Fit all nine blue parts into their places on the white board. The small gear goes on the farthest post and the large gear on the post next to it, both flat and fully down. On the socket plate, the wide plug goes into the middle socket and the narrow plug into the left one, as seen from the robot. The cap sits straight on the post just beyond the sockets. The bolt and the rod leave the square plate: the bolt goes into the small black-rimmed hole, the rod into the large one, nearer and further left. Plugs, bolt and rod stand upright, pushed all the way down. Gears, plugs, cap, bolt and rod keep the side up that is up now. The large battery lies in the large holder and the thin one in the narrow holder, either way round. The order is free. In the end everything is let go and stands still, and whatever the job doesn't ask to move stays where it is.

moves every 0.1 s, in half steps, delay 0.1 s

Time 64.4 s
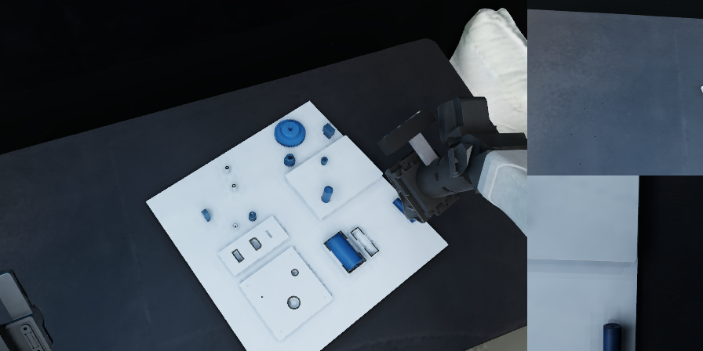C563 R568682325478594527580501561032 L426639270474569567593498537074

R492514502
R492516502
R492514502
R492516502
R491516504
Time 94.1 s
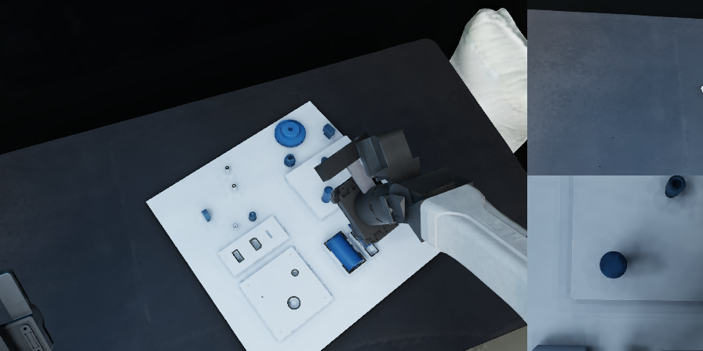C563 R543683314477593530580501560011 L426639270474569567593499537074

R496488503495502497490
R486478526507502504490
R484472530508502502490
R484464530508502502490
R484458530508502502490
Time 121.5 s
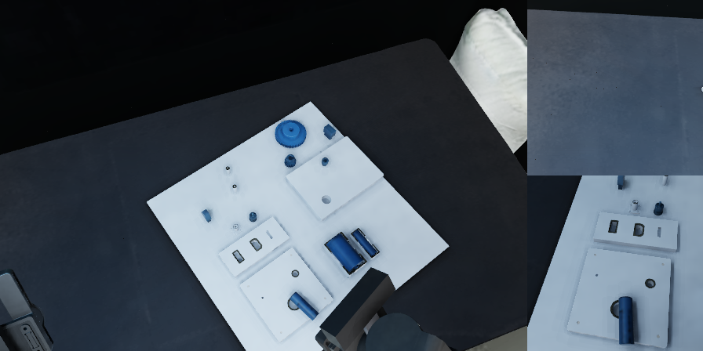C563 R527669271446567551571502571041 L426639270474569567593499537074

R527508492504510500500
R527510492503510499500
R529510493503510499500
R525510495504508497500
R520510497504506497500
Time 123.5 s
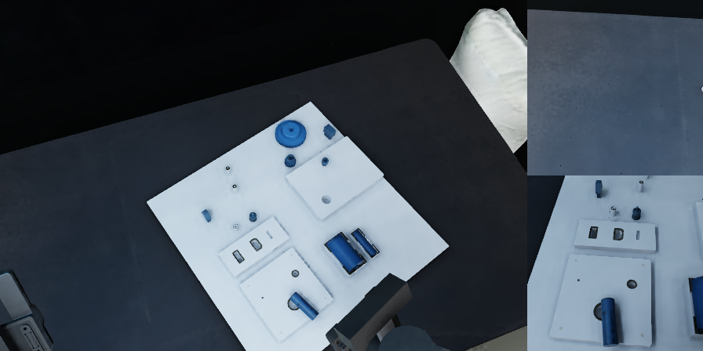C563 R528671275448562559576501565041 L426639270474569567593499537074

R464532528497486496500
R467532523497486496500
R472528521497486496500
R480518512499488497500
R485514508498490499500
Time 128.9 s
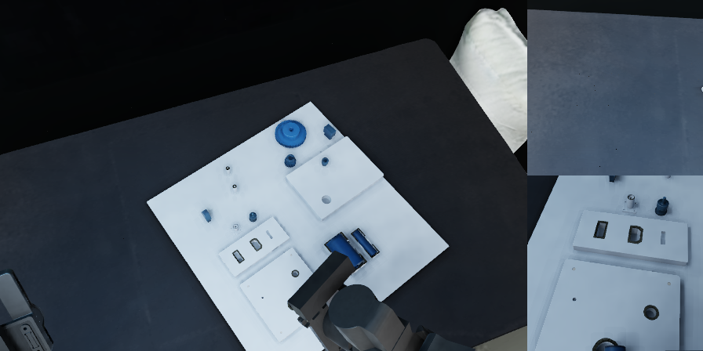C563 R520684282447567552570500571013 L426639270474569567593499537074

R478434520505500507490
R471424525506500510490
R472432523506494506490
R475446521504488500490
R478458520500480491490
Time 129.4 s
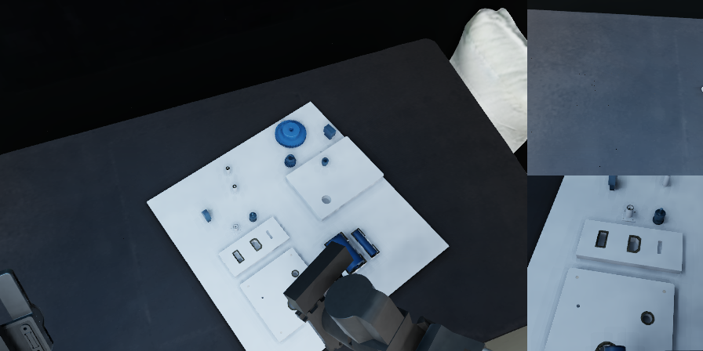C563 R519677283448569550569500572013 L426639270474569567593499537074

R478464520496472482490
R476466519495466479490
R472464521495464479490
R472466521497462480490
R472468523498462478490
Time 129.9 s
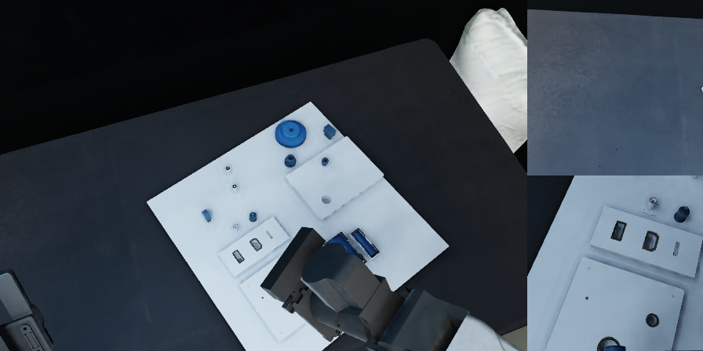C563 R518675283455583534555495583013 L426639270474569567593499537074

R472470521496460478490
R472470523496460478490
R470472522495460479490
R470474522497460480490
R472476523495460479490
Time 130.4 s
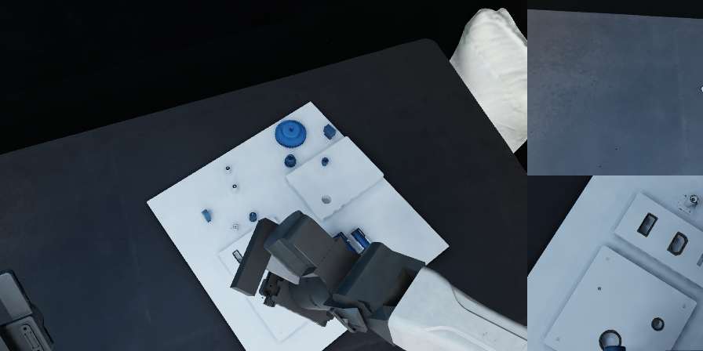C563 R517672284469593517535494594013 L426639270474569567593499537074

R472476523495460479490
R469478524495460479490
R469482524495460479490
R470486522495460479490
R472488523495460479490
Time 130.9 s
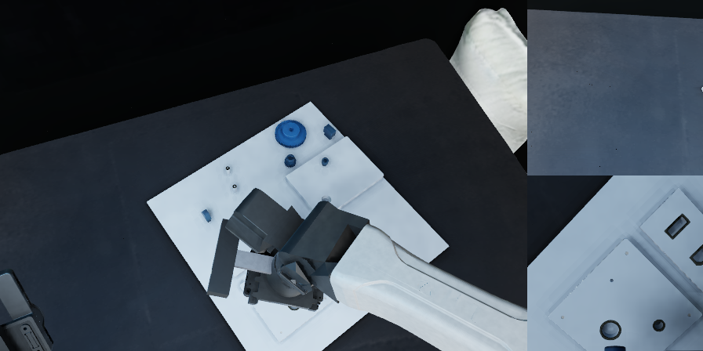C563 R515669285488599500510501599013 L426639270474569567593499537074

R472490526503460477490
R473492529511460476490
R478492529518460476490
R478494532520462475490
R482494533521462473490
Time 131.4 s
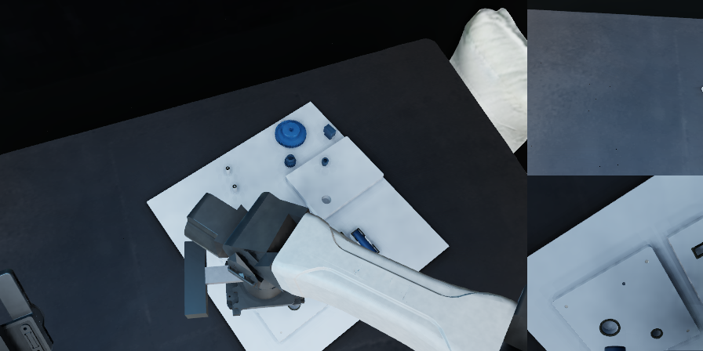C563 R513669286504600501489499599013 L426639270474569567593499537074

R482496533521464470490
R482496533521464470490
R479496534522464471490
R480496532522462471490
R480494532521462470490
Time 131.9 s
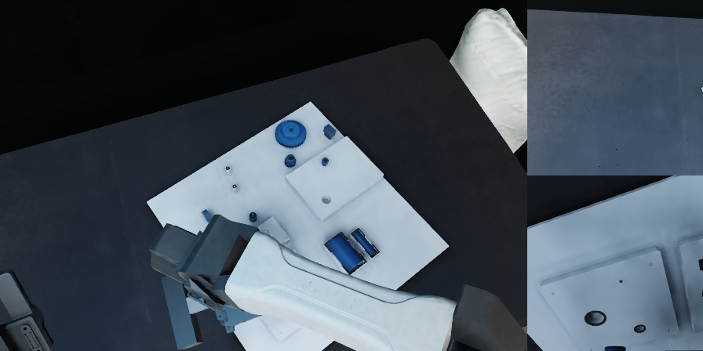C563 R511669288523596514466495594013 L426639270474569567593499537074

R480494532521462470490
R478496532520464472490
R478496532521464470490
R477494531519462469490
R478494529519462469490
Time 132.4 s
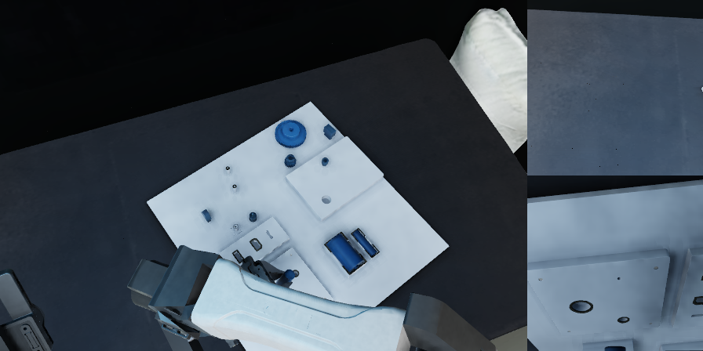C563 R510670291537588529445495584013 L426639270474569567593499537074

R476494528519462469490
R478496524519466474490
R481500522516470475490
R485512519512478482490
R489526517508486486490
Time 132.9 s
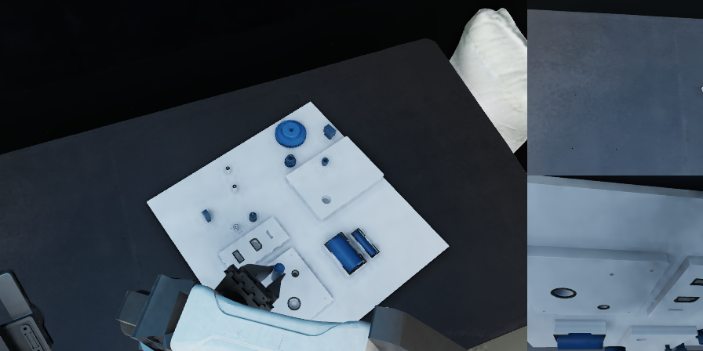C563 R508668294543579545430497572013 L426639270474569567593499537074

R493534512503490490490
R496534507500494491490
R497532505499494493490
R497526505499496493490
R498526504499496493490
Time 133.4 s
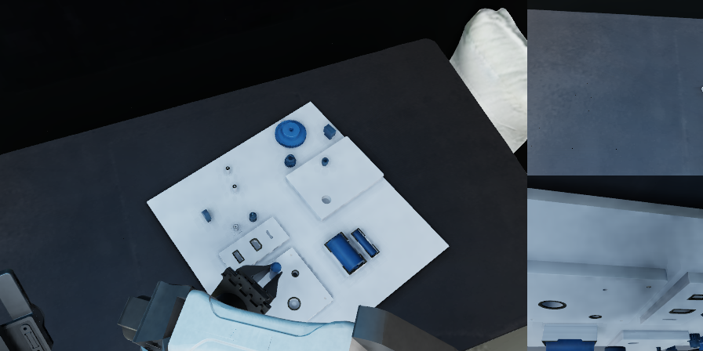C563 R507672295543577547429497570013 L426639270474569567593499537074

R498528504501496494490
R498532504500496496490
R498530504499496493490
R498522504499496493490
R498518504498496495490
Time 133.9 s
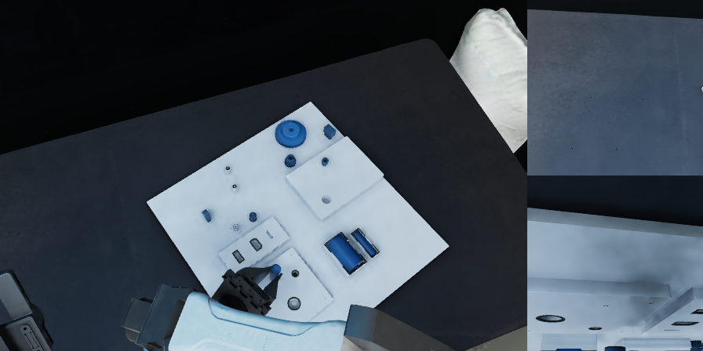C563 R507675295544577547428498570013 L426639270474569567593499537074

R496516503
R498514504
R498514504
R499512502
R499508502
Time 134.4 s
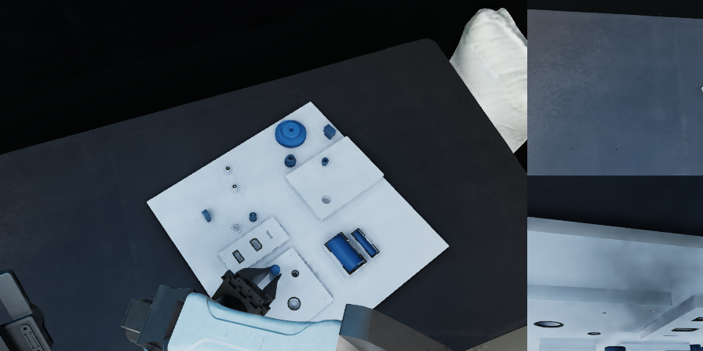C563 R507677295544577547428499569013 L426639270474569567593499537074

hold
hold
hold
hold
R503504499
R505508498499502502490
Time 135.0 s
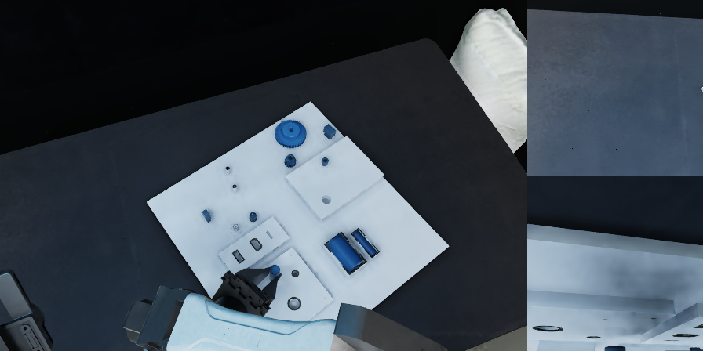C563 R507677295544576547427500568013 L426639270474569567593499537074

R507510499
R505508498
R504508500
R503508499
R503510499
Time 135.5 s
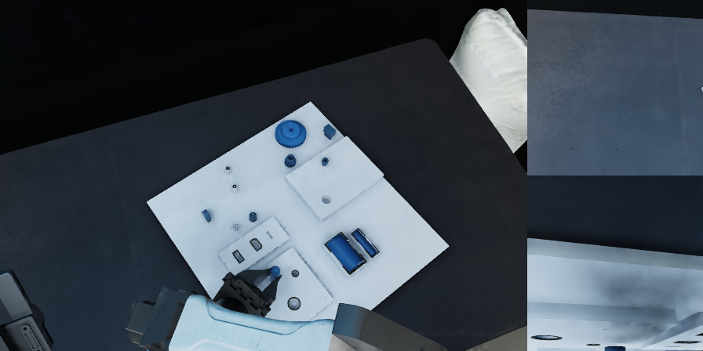C563 R507679295544576547427499568013 L426639270474569567593499537074

R505510498
R505508498
R505506498
R503506499
R503506499
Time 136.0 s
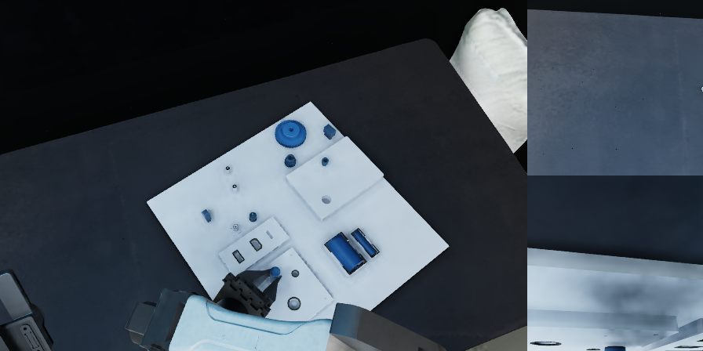C563 R507680295544576547427499568013 L426639270474569567593499537074

R504504500
R503504499
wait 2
R501502498498502499530
R501502498498502499530
R498502499499502502526
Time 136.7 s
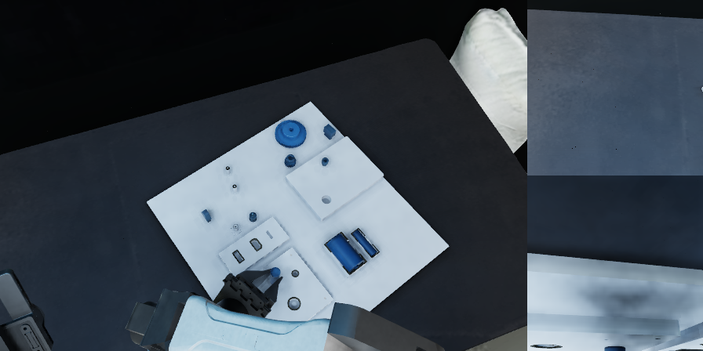C563 R507680295544576547427500569037 L426639270474569567593499537074

hold
R498496499
R497496501
R497496501
R497496501
R497496501
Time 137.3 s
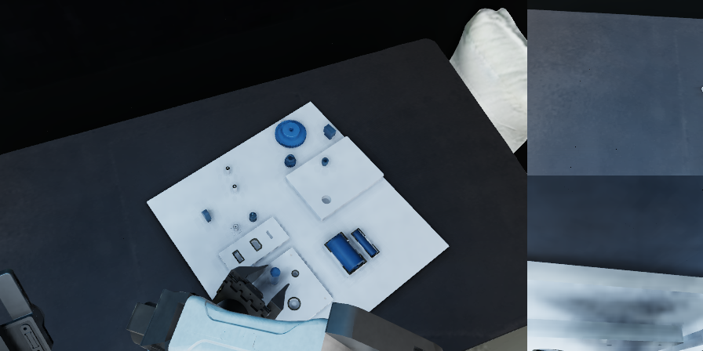C563 R507681295544577546428500569042 L426639270474569567593499537074

R497496501
R497496501
R497496501
R497496501
R497496501
R497496501
R497496501
R497496501
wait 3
R500492500
R502488501
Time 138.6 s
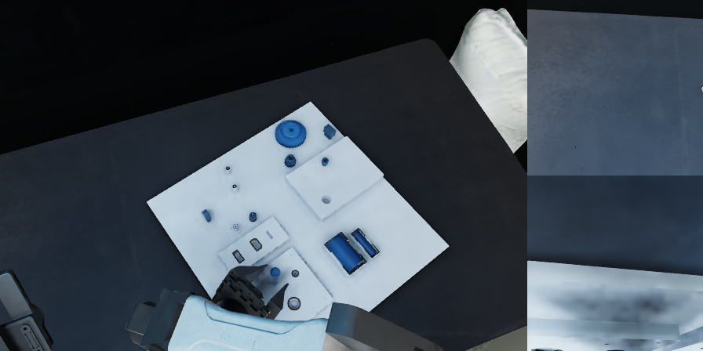C563 R507680295544577546428500569042 L426639270474569567593499537074

R500484500
R500480500
R499478502
R497476501
R497474501
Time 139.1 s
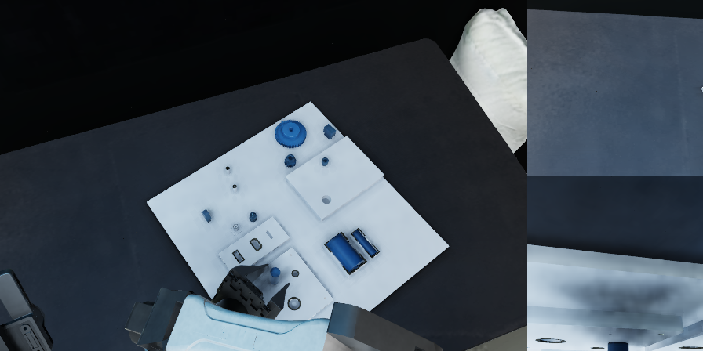C563 R508679294546576546428502569042 L426639270474569567593499537074

R497472501
R497470501
R497468501
R496468503
R496468503
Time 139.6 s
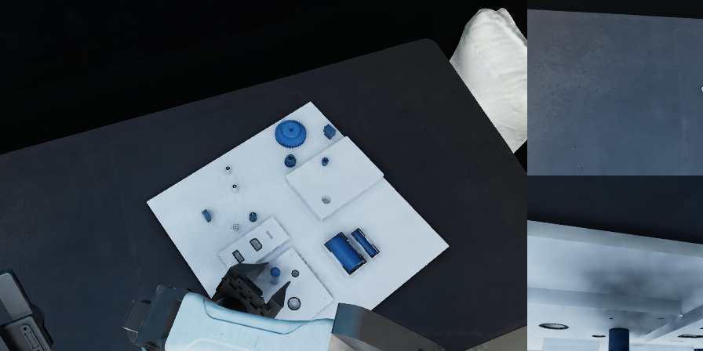C563 R507676294546576546428502569042 L426639270474569567593499537074

R497458501
R499448502
R500446500502502508500
R501448498503504511500
R502464496502514517500
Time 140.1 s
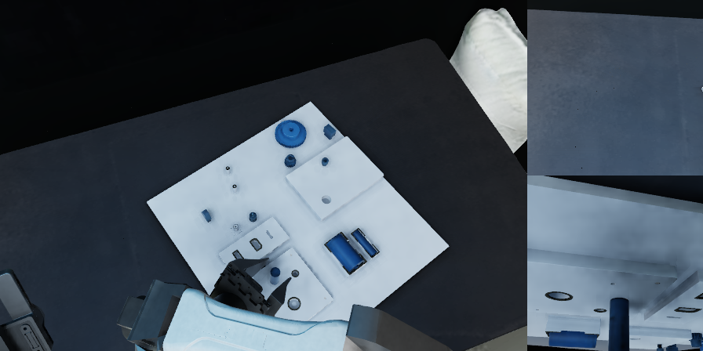C563 R508669294546576546428502570042 L426639270474569567593499537074

R502478496501524523500
R504486497502532530500
R506490497500538534500
R507492495499540536500
R507490492501542537500
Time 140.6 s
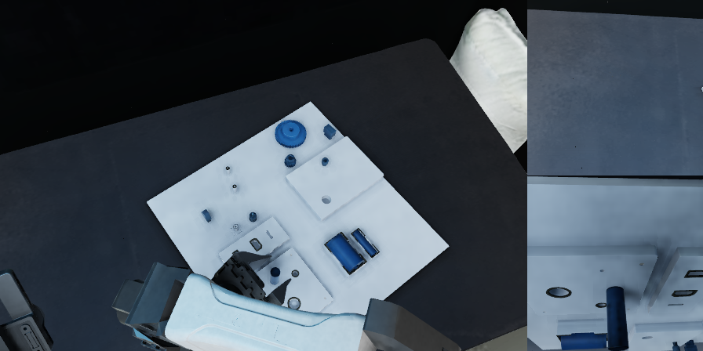C563 R508668294543582537442493581042 L426639270474569567593499537074

R505490491501542537500
R503492490501542537500
R502494492500542538500
R502494492500542538500
R505492491501542537500
